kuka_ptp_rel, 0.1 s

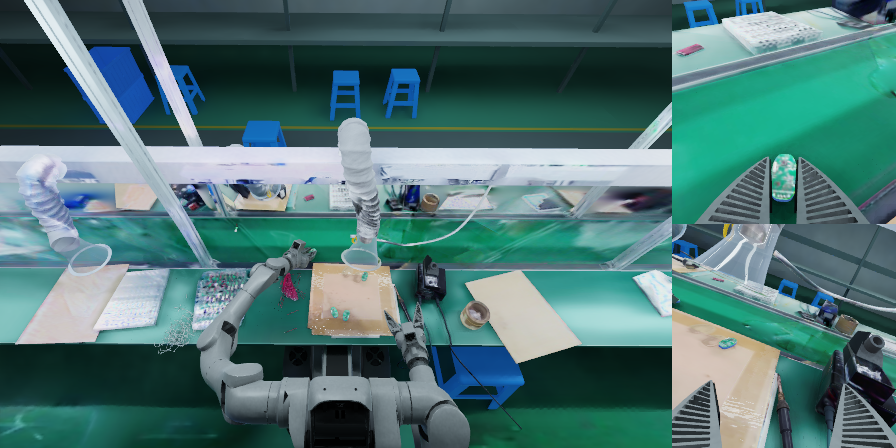R joints -156 7 5 -166 -20 -23 18, 359 -251 121, 92 2 -38, 13 -95 28, 119. L joints 51 42 40 -91 -51 42 -1, 718 127 -4, 68 -39 -62, -50 -86 -1, 24. Camera -111 11 1214, 64 0 -77, 0 -100 0

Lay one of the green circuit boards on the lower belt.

L: PTP_REL {A1 -0.01, A2 -0.04, A3 0.04, A4 0.12, A5 0.05, A6 -0.07, A7 -0.04}
L: GRIP(0.0)
